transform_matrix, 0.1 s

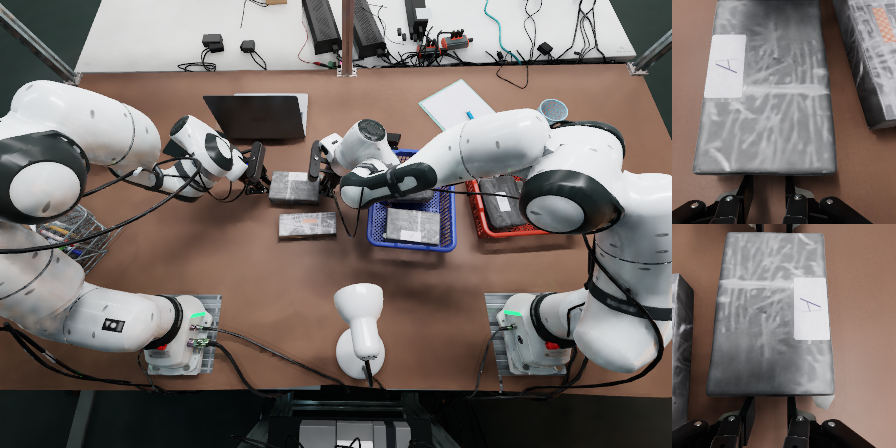R 424 96 43, 3 40 -91, 100 -8 -1, 30. L 438 290 30, -4 -42 -90, -100 8 1, 30. Camera -11 34 933, 32 2 -95, 0 -100 -2
right matrix: 0.075 0.997 0.027 0.424 0.912 -0.080 0.403 0.096 0.404 -0.006 -0.915 0.043; gripper: 0.030
left matrix: -0.065 -0.997 -0.042 0.438 -0.902 0.076 -0.425 0.290 0.427 0.010 -0.904 0.030; gripper: 0.030

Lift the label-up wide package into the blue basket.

right matrix: 0.073 0.997 0.030 0.423 0.908 -0.079 0.411 0.098 0.412 -0.003 -0.911 0.045; gripper: 0.031
left matrix: -0.066 -0.997 -0.038 0.438 -0.898 0.076 -0.434 0.283 0.435 0.006 -0.900 0.042
